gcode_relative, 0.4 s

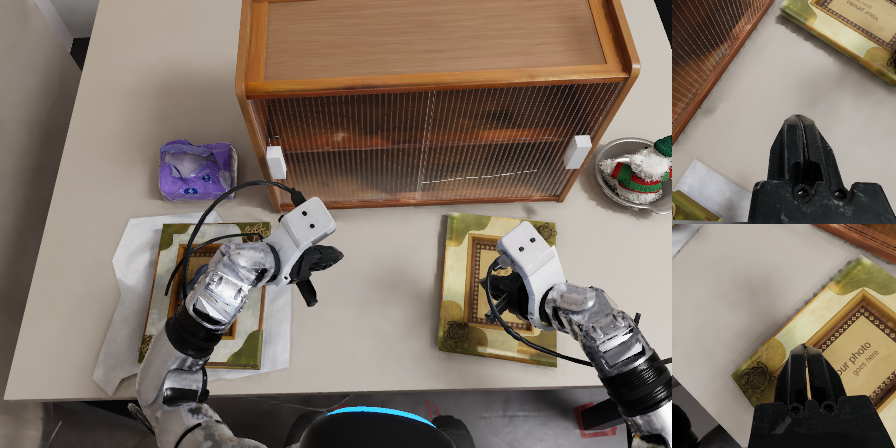R 304 -126 95, 45 55 -71, 75 -66 -3, 0. L 319 83 117, 41 -64 -65, -83 -55 2, 0. Camera 2 5 860, 44 10 -89, 11 -99 -6

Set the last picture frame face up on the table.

T1 G91 G1 X3.9 Y-49.6 Z-0.8 A0.0 B-0.2 C-3.4 S0.0
T2 G91 G1 X10.5 Y-51.6 Z0.3 A-1.8 B-1.0 C-5.7 S0.0
